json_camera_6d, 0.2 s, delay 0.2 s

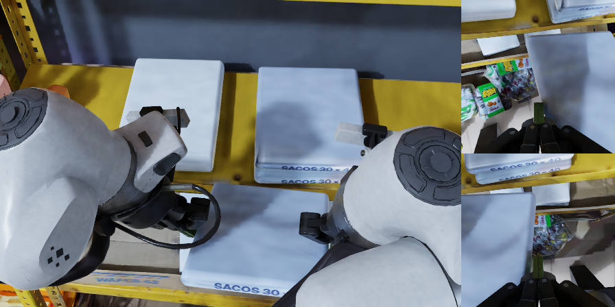R 140 115 785, -6 31 95, 99 14 2, 0. L -54 100 810, 40 38 83, 91 -3 -42, 0. Camera 1101, -2 -66 -75
{"right": {"position": [0.140, 0.115, 0.785], "rotation": [0.125, -0.941, 0.315, 0.990, 0.138, 0.018], "gripper": 0.000}, "left": {"position": [-0.054, 0.100, 0.810], "rotation": [0.132, -0.923, 0.362, 0.907, -0.035, -0.420], "gripper": 0.000}}

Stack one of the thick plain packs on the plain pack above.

{"right": {"position": [0.171, 0.049, 0.781], "rotation": [0.075, -0.984, 0.164, 0.992, 0.090, 0.086], "gripper": 0.000}, "left": {"position": [-0.001, 0.039, 0.798], "rotation": [0.091, -0.972, 0.215, 0.937, 0.010, -0.350], "gripper": 0.000}}
